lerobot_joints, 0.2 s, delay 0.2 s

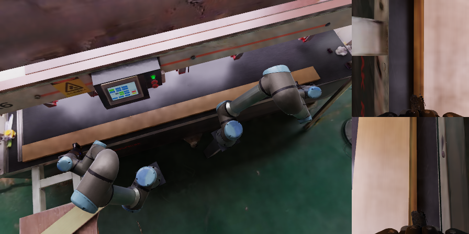R joints -16 -65 113 -153 -61 -177, 86 -959 40, 40 -36 -84, -86 16 -48, 1. L joints 126 -75 130 -170 -108 133, 399 659 38, 49 -2 -87, 85 -17 49, 0. Camera -119 172 1387, 29 -15 -94, -46 -89 0
{"right_j1.pos": -16.1, "right_j2.pos": -64.9, "right_j3.pos": 112.5, "right_j4.pos": -153.0, "right_j5.pos": -60.8, "right_j6.pos": -177.1, "right_grip.pos": 1, "left_j1.pos": 125.7, "left_j2.pos": -74.6, "left_j3.pos": 129.9, "left_j4.pos": -169.5, "left_j5.pos": -107.8, "left_j6.pos": 132.8, "left_grip.pos": 0}

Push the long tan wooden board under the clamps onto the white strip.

{"right_j1.pos": -16.9, "right_j2.pos": -64.7, "right_j3.pos": 112.3, "right_j4.pos": -151.8, "right_j5.pos": -59.6, "right_j6.pos": -177.7, "right_grip.pos": 0, "left_j1.pos": 126.1, "left_j2.pos": -74.9, "left_j3.pos": 131.1, "left_j4.pos": -170.1, "left_j5.pos": -109.3, "left_j6.pos": 132.5, "left_grip.pos": 0}
